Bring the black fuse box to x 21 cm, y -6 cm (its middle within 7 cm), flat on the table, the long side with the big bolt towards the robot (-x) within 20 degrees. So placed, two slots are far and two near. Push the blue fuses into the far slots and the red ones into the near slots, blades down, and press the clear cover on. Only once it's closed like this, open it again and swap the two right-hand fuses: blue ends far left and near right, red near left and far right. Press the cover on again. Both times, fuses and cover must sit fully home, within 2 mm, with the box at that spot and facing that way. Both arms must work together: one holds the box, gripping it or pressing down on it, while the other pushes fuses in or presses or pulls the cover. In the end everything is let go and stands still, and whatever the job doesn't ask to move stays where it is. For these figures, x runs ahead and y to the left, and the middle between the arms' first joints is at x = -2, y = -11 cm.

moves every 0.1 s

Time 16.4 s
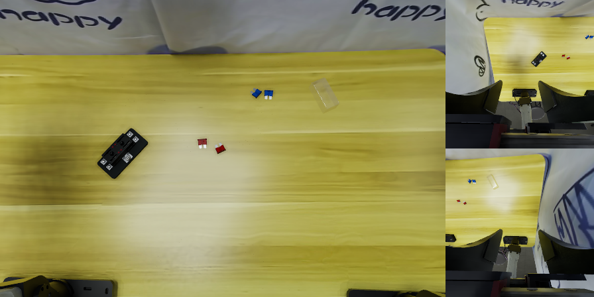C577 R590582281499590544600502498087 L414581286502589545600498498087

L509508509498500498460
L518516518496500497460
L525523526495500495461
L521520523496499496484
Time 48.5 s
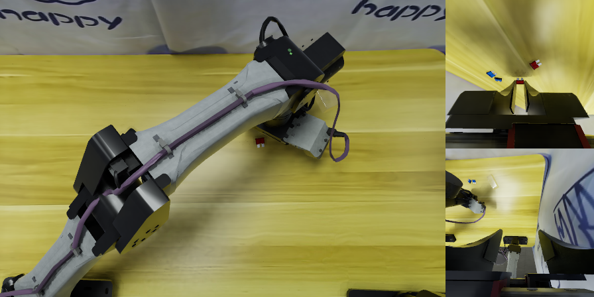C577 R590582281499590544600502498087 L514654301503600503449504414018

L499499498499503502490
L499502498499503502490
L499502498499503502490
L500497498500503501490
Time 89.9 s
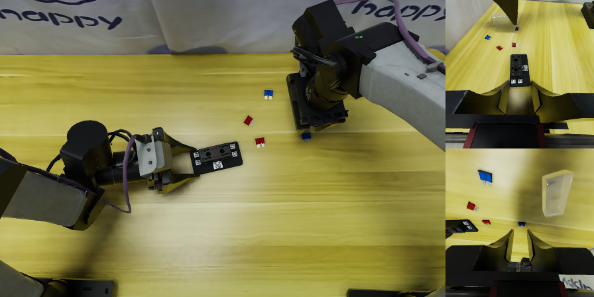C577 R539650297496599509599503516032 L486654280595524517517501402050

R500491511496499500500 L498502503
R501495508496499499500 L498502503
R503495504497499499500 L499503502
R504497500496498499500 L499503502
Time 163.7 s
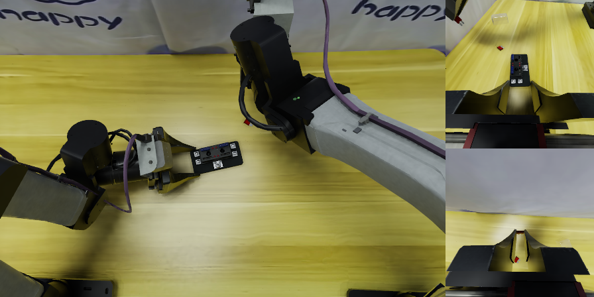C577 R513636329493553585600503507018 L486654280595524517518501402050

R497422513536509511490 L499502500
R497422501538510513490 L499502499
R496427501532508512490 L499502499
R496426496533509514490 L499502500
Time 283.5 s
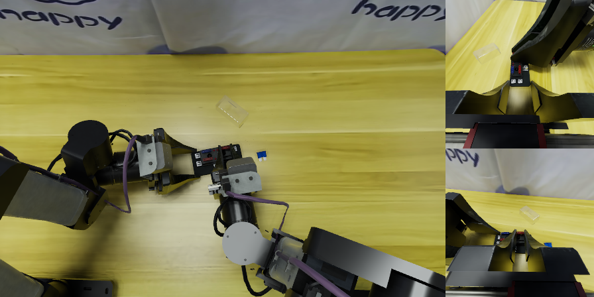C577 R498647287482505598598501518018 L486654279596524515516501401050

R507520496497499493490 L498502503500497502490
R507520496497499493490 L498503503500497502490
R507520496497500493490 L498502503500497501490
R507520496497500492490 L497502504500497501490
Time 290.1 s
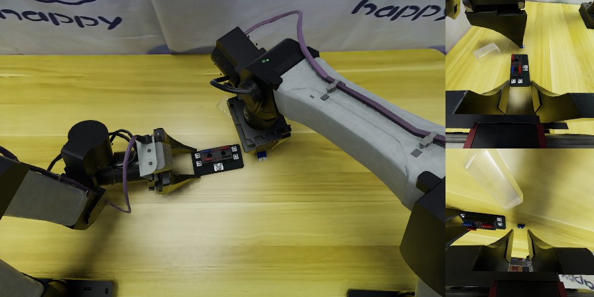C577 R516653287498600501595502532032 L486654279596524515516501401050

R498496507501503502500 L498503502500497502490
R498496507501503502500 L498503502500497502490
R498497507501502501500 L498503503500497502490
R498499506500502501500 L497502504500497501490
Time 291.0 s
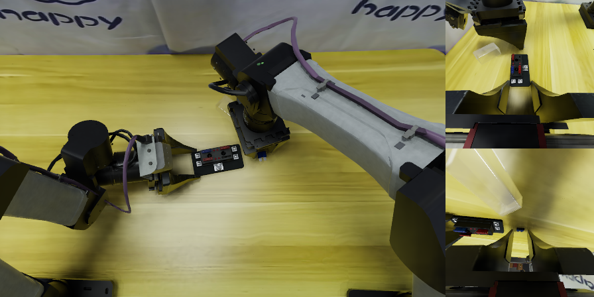C577 R517656286500600498595501532032 L486654279596524515516501401050

R497492508502502502500 L498502503500497501490
R497492508502502503500 L497502503500497501490
R497492507502502502500 L497502504500497501490
R499494505 L498503503500497502490
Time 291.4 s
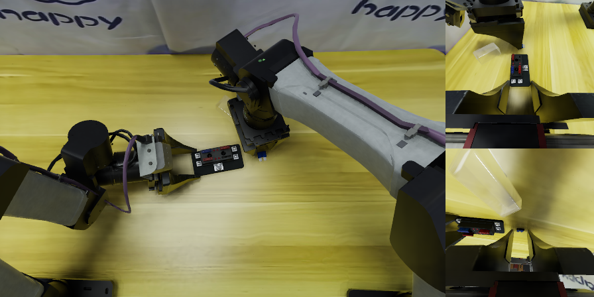C577 R516655287499600499595502531032 L486654279596524515516501401050

R499495503 L498503502500497502490
R499497501 L498502503500497501490
R500498500 L497502503500497501490
R500498500 L497502503500497501490
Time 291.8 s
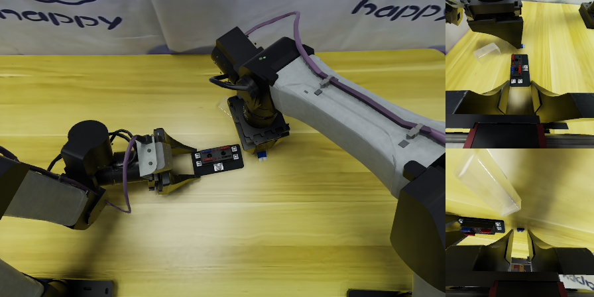C577 R516655288498600500595502530032 L486654279596524515516501401050

R500498500 L498503502500497502490
R500498500 L498503502500497502490
R500498500 L498503503500497502490
L497502504500497501490
L497502504500497501490
L498502503500497501490
L498502503500497501490
L498502503500497501490
L498503503500497502490
L498503502500497502490
L498503503500497502490
L497502504500497501490
L497502504500497501490
R501501500499507500500 L498502503500497501490
R502504500498513500500 L498502503500497501490
R503505500498514500500 L498502503500497501490
R502505499499510500500 L498503503500497502490
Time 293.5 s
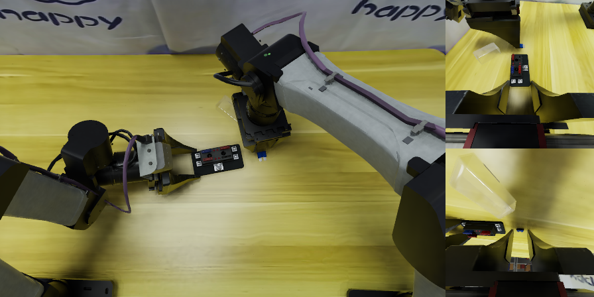C577 R516655289498600499598502521032 L486654279596524515516501401050

R501505498499505499500 L498503502500497502490
R500504497 L498503503500497502490
R499504498 L497502504500497501490
R499504498 L497502504500497501490
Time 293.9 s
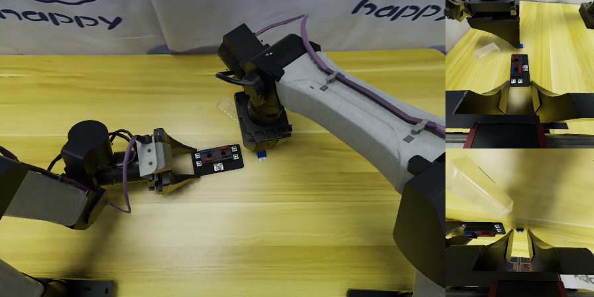C577 R517655288498600499598502517032 L486654279596524515516501401050

R500504498 L498502503500497501490
R500504498 L498502503500497501490
R500503499 L498502503500497502490
R500502500 L498503503500497502490
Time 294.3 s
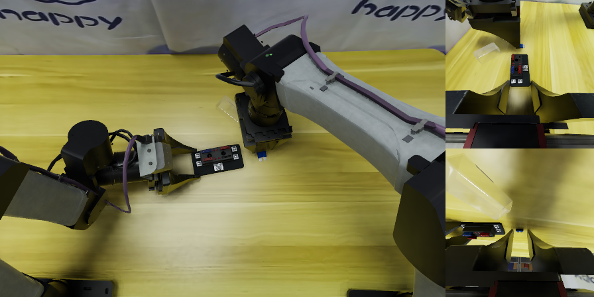C577 R517656288498600498599502517032 L486654279596524515516501401050

R500502500 L498502503500497501490
R500502501 L497502503500497501490
R500502501 L497502503500497501490
L498503503500497502490
L498503503500497502490
L498502503500497501490
L497502503500497501490
L498502503500497501490
L498503502500497502490
R501504499 L498503502500497502490
R501507499499500499500 L497503503500497502490
R502507498 L497502504500497501490
R502508498498500498500 L497502504500497501490
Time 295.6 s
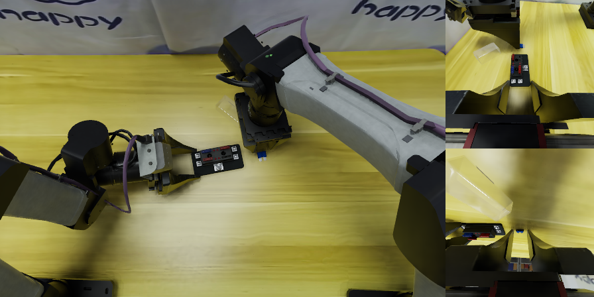C577 R517656288498600499599502517032 L486654279596524515516501401050

R503510497497500498500 L498502503500497501490
R503511496497500498500 L498502503500497501490
R503511496497500498500 L498502503500497502490
R502510496497500498500 L498503502500497502490
R502509496497500498500 L498502503500497501490
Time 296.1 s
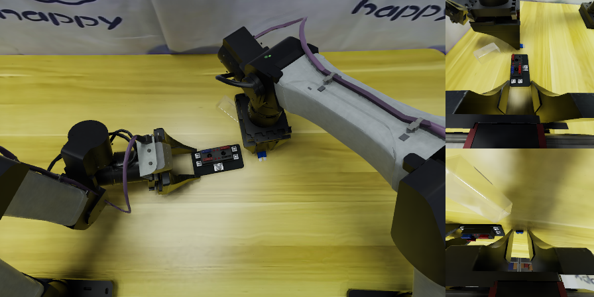C577 R517657288499600498599502517032 L486654279596524515516501401050

R502509497497500498500 L497502503500497501490
R502507497 L497502503500497501490
R502506497 L498503502500497502490
R502506497 L498503502500497502490
R502506498 L498502503500497502490
R502506497 L497502504500497501490
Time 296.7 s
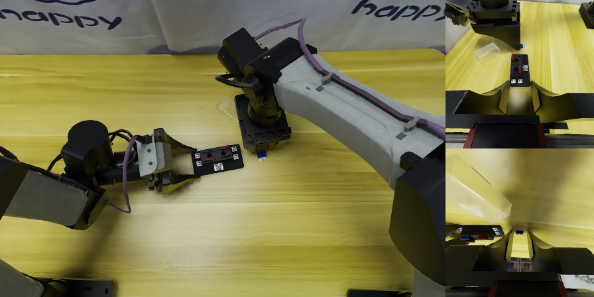C577 R517657288499600498599502517032 L486654279596524515516501401050

R502506497498500499475 L497502504500497501490
R501506497498500499475 L498502503500497501490
R501506497498500499485 L498502503500497501490
R500506497498500499491 L498502503500497501490
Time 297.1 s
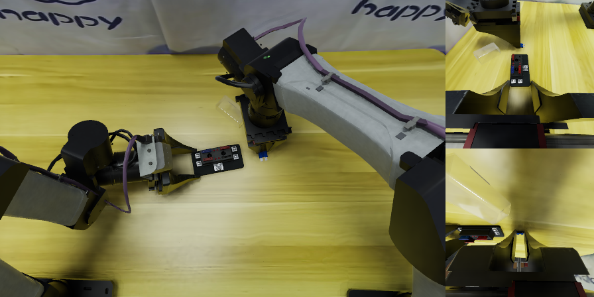C577 R517657288499600498599501517017 L486654279596524515516501401050

R501506498498500499491 L498503502500497502490
R501505498498500499491 L498503502500497502490
R501505498 L498503503500497502490
R501505498 L497502504500497501490
R501505498 L497502504500497501490
R501505498 L497502503500497501490
R501506498 L498502503500497501490
R501506498 L498502503500497501490
R501506498 L498503502500497502490
R501505498 L498503502500497502490
R497483503504500503490 L498503503500497502490
R493461509509500507490 L497502503500497501490
R488446514516499511490 L497502504500497501490
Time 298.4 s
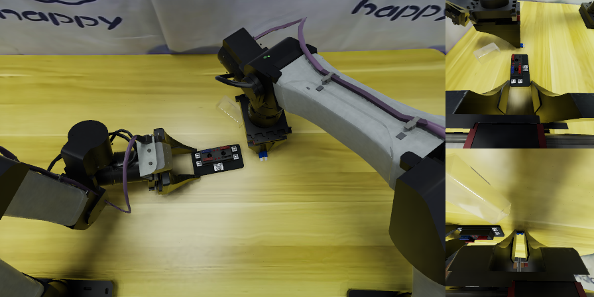C577 R517656288499600499599502517017 L486654279596524515516501401050

R484431518522498514490 L497502503500497501490
R480437525527497514490 L498502503500497501490
R478453529530496512490 L498502503500497502490
R478472531530495508490 L498503502500497502490
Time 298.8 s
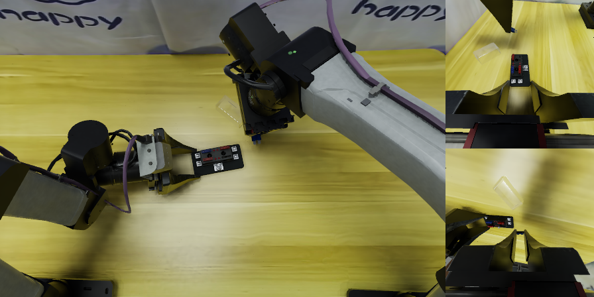C577 R512643293487597518598510520018 L486654279596524515516501401050

R478480533531496506490 L498502503500497502490
R477474539534496507490 L497502503500497501490
R475465543537497509490 L497502504500497501490
R474455544539498511490 L498502503500497501490
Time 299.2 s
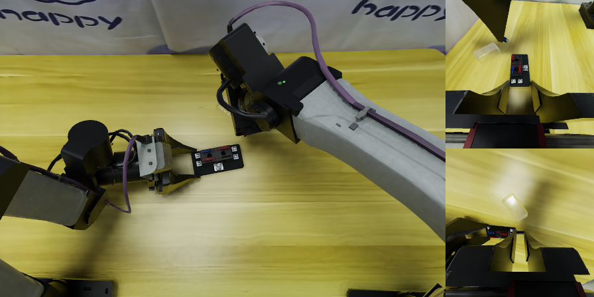C577 R508645299484591538596507526018 L486654279596524515516501401050

R473450544540499511490 L498502503500497501490
R474446541540501512490 L498502503500497502490
R474442539540502513490 L498503503500497502490
R477437535539503514490 L498502503500497501490
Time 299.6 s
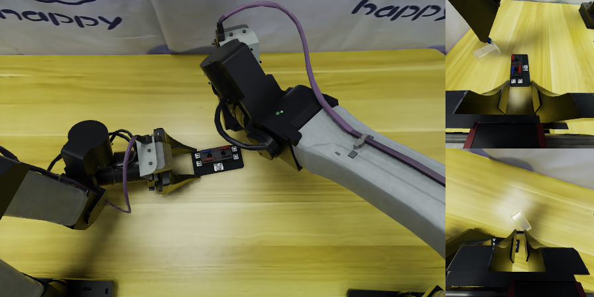C577 R502641305478577560596505529018 L486654279596524515516501401050

R478431533539504515490 L497502503500497501490
R481426529539505516490 L497502503500497501490
R485433524532505514490 L498503502500497502490
R487431521532506515490 L498503502500497502490
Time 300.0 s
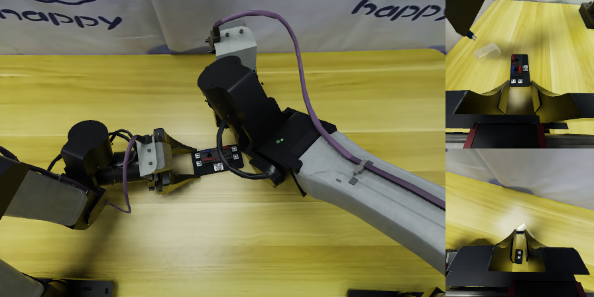C577 R498634310474559576596505529018 L486654279596524516516501401050

R489428516533507516490 L498502503500497502490
R492425510535508518490 L497502504500497501490
R493421504535509520490 L497502504500497501490
R495427506529508519490 L498502503500497501490
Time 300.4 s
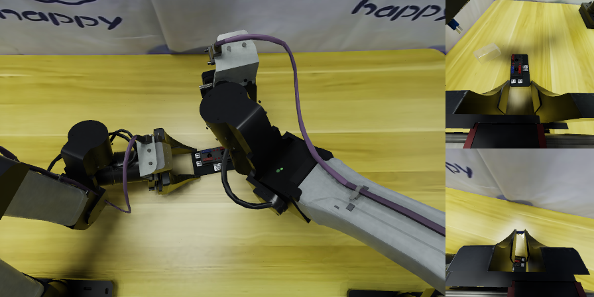C577 R495628309473540588596506527018 L486654279596524516516501401050

R498425503529509520490 L498502503500497501490
R502430492530511522490 L498502503500497501490
R505434479531512524490 L498503502500497502490
R505448471527510522490 L498503502500497502490
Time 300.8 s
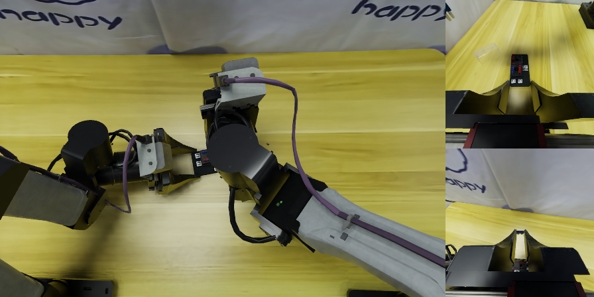C577 R494623304475521594597510524018 L486654279596524516516501401050

R505456471523509520490 L497503503500497502490
R507464471520509519490 L497502504500497501490
R507465482516508516490 L497502503500497501490
R507479482511507513490 L498502503500497501490
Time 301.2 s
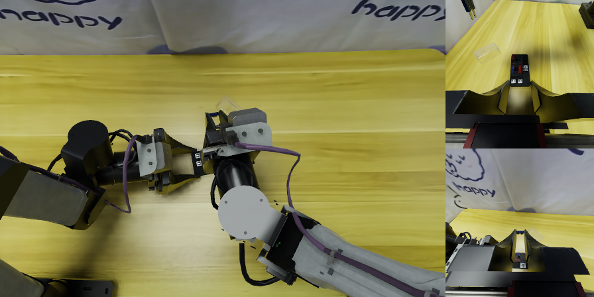C577 R494622294476506597596516523018 L486654279596524516516501401050

R508491481508506509490 L498502503500497501490
R508504473506504506490 L498503502500497502490
R506501478506503505490 L498503502500497502490
R507500483505504505490 L498503503500497502490
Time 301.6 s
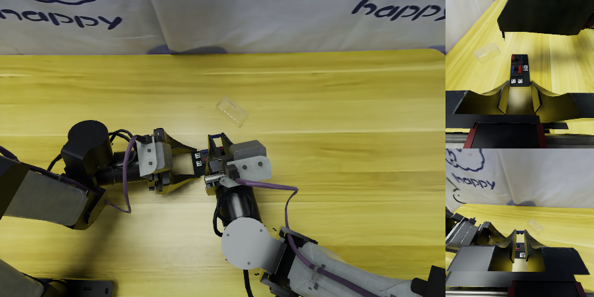C577 R495629286476505597596514523018 L486654279596524516516501401050

R508500486505504504490 L497502504500497501490
R507502488504504503490 L497502504500497501490
R506502492503503502490 L498502503500497501490
R506498498503503503490 L498502503500497501490
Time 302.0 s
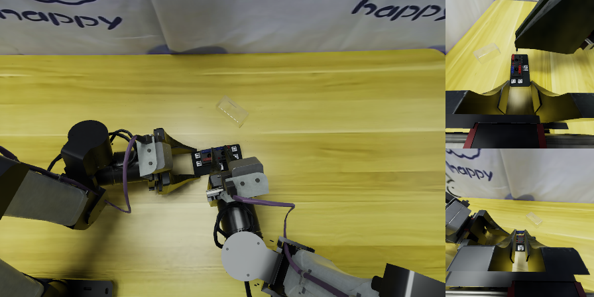C577 R496635283477506597597510522018 L486654279596524516516501401050

R505497499503503503490 L498502503500497501490
R505500499502503501490 L498503502500497502490
R505502500502503501490 L498503502500497502490
R504496500502503502490 L498503503500497502490
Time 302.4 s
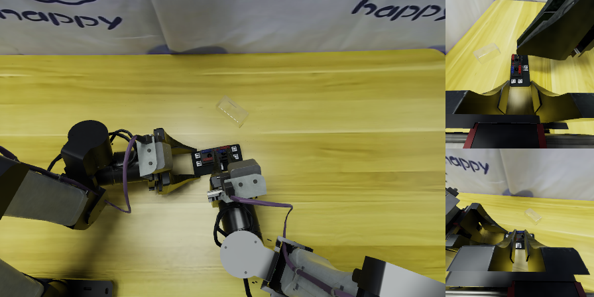C577 R497640283478508597597506522018 L486654279596524516516501401050

R503496500502503502490 L497502504500497501490
R503494500502502502490 L497502504500497501490
R503496499502502502490 L497502503500497501490
R503494499502502502490 L498502503500497501490
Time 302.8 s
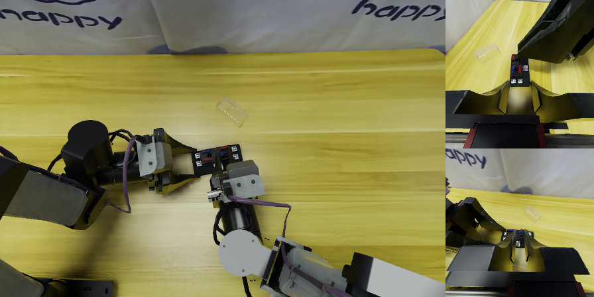C577 R497642282478510597598504521018 L486654279596524516516501401050

R503494499502502502490 L498502503
R503494499502502502490 L498502502500497502490
R503497499502502502490 L498503502500497502490
R503497499502502501490 L498502503500497501490
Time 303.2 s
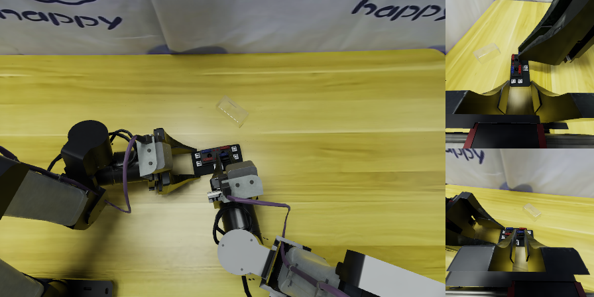C577 R498644282478511597598503521018 L486654279596524516516501401050

R502494500502502502490 L497502504500497501490
R502493500502502502490 L497502503500497501490
R502493500502502502490 L498502503500497502490
R502493499502502502490 L498502502500497502490
R502493500502502502490 L498502503500497501490
R502493500502502502490 L497502503500497501490
R502493500502502502490 L497502503500497501490
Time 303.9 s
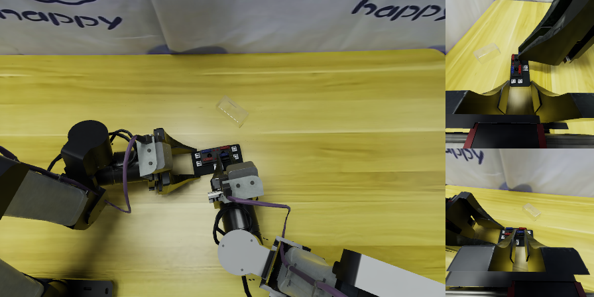C577 R498644282479510597598503521018 L486654279596524516516501401050

R502493500502501502490 L498502502500497502490
R501493500 L498503502500497502490
R500494500 L498502503500497501490
R499495500 L497502504500497501490
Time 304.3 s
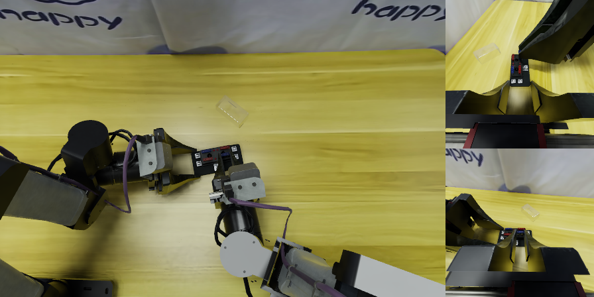C577 R498644282480509598598503520018 L486654279596524516516501401050

R499496500 L497502503500497501490
R499497500 L498503502500497502490
R499498500 L498503502500497502490
L498502503500497501490
L497502503500497501490
L497502503500497501490
L498503503500497502490
L498503502500497502490
L498503502500497502490
L497502503500497501490
R500504500499500499490 L497502504500497501490
R501508499499500497490 L497502503500497501490
R502512499499500496490 L498502503
R503516499498500495490 L498502502500497501490
R505519499498500494490 L498503502500497502490
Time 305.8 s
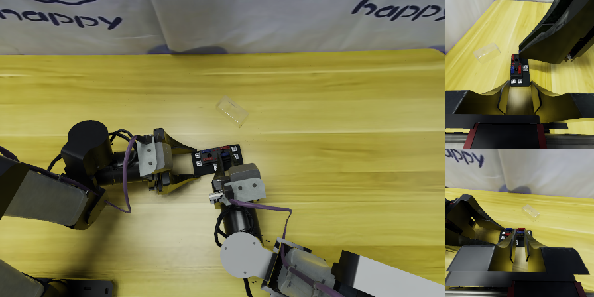C577 R498644282480509598598503520018 L486654279596524516516501401050

R506521498498500494490 L498503502500497502490
R506521498497500493490 L498503503500497502490
R506519498497500494490 L497502504500497501490
R507522498497500492490 L497502504500497501490
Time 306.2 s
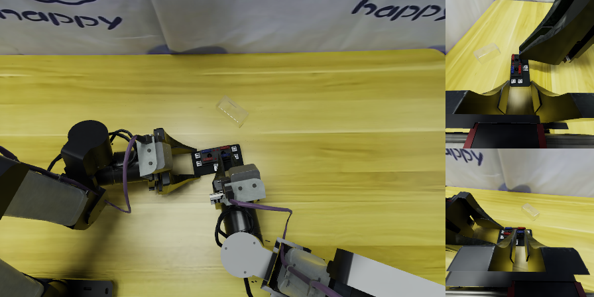C577 R499645282480509598598503520018 L486654279596524516516501401050

R508525497497500491490 L497502503500497501490
R509526497496500491490 L498502503
R509526497496500490490 L498502502
R509526497496500490490 L498502503500497502490
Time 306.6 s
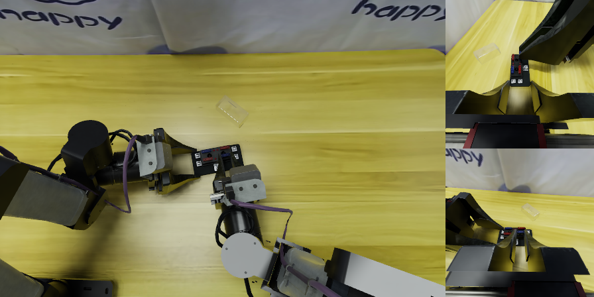C577 R499645282480508598598504520018 L486654279596524516516501401050

R509526497496500490490 L498502502500497502490
R509526497496500490490 L498502503500497501490
R509526497496500490490 L497502503500497501490
R509526497496500490490 L497502503500497501490
R508525497496500490490 L498502502500497502490
R508524497496500489490 L498503502500497502490
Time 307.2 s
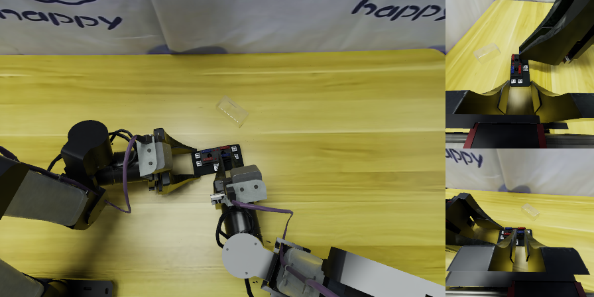C577 R499645282480507598598505519018 L486654279596524516516501401050

R508525497496500489490 L498502503500497501490
R511525498496500489490 L497502504500497501490
R513524499496500489490 L497502503500497501490
R514524499495500489490 L498503502500497502490
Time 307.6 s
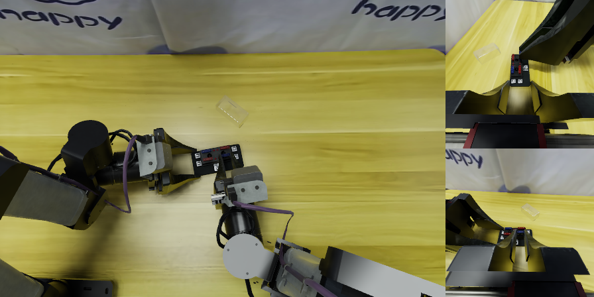C577 R499645282481507598598505519018 L486654279596524515516501401050

R514524498495500488490 L498502502500497502490
R512521498496499490490 L498502503500497501490
R511519498496499491490 L497502504500497501490
R511519498496499491490 L497502504500497501490
R509517499497500492490 L498502503500497502490
R509517499497500492490 L498502503500497502490
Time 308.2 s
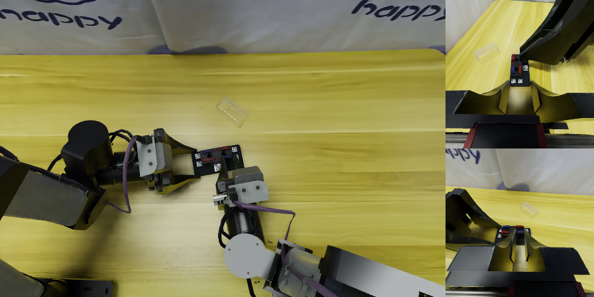C577 R500646282481508598598503519018 L486654279596524515516501401050

R509517499497500492490 L498502503500497501490
R510518499496500491490 L497502504500497501490
R509518498496500491490 L497502504500497501490
R510518498496500491490 L498502503500497502490
R510519498496499491490 L498502503500497502490
R510519498496499491490 L498502503500497501490
R509518498496500491490 L497502504500497501490
R509517499496500491490 L497502504500497501490
R509518499496500491490 L498502503500497502490
R510519498496500491490 L498502503500497502490
R508519498496500490490 L498502503500497501490
R505520498496499490490 L497502504500497501490
R504521499496500490490 L497502504500497501490
R503521499496500490490 L498502503500497502490
R501522500496500489490 L498502503500497502490
R501523500495500489490 L498502503500497501490
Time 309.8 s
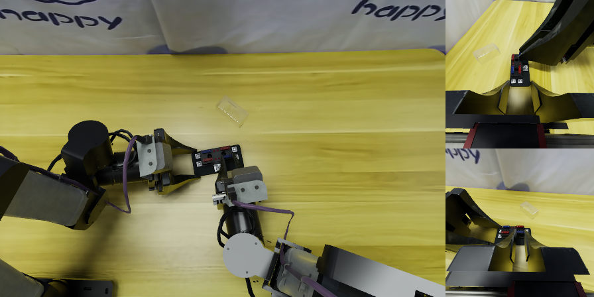C577 R500647282481509598598502519018 L486654279596524515516501401050

R502522499496500489490 L497502504500497501490
R504517499496500491490 L497502504500497501490
R504517499496500491490 L498502503500497502490
R504517499496500492490 L498502503500497502490
R504517499496500491490 L498502504500497501490
R504517499496500491490 L497502504500497501490
R504517499496500491490 L497502504500497501490
R504517499496500491490 L498502504500497502490
R504517499496500491490 L498502504500497502490
R504517499496500491490 L498502504500497501490
R503509500498500495490 L497502504500497501490
R501501501499500499490 L498502504500497501490
R501501501499500499514 L498502504500497502490
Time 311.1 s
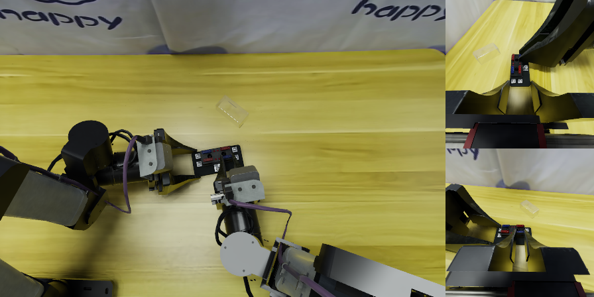C577 R499648282481509598598501519018 L486654279596524515515501401050

R501501501499500499507 L498502503500497502490
R501501501499500499505 L498502504500497501490
R500499501 L497502504500497501490
R495477505502499505500 L497502504500497501490
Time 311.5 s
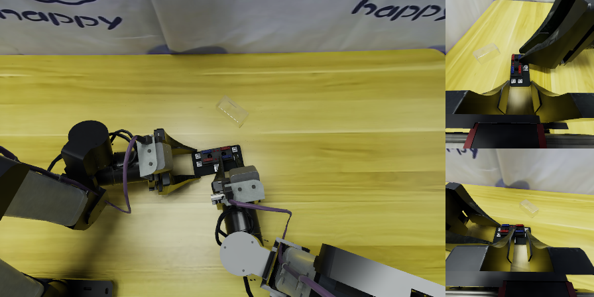C577 R500648282482510598598501518025 L486654279596524515515501401050

R490456509504498511500 L498502504500497502490
R485453522503491507500 L498502504500497502490
R479456534501485503500 L498502504500497501490
R483471531500486500500 L497502504500497501490
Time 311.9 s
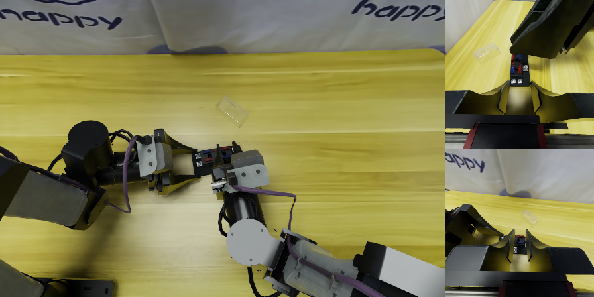C577 R499640288477509597597503523025 L486654279596524515515501401050

R480481531499481496529 L498502504500497501490
R477483530498477494529 L498502504500497502490
R477478534498473494518 L498502503500497502490
R481472538498472496500 L498502504500497501490
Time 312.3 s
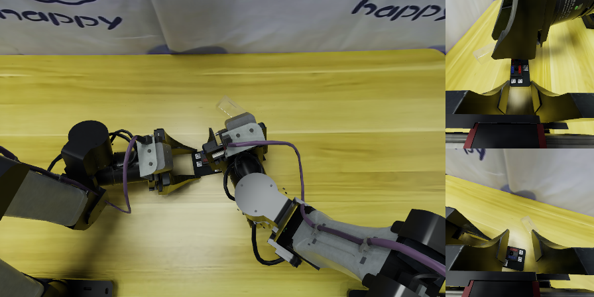C577 R498642298463519591592495538053 L486654279596524515515501401050

R485470532498469497500 L497502504500497501490
R487471526498467497500 L497502504500497501490
R493471520498467499500 L498502503500497501490
R496469517498466500500 L498502503500497502490
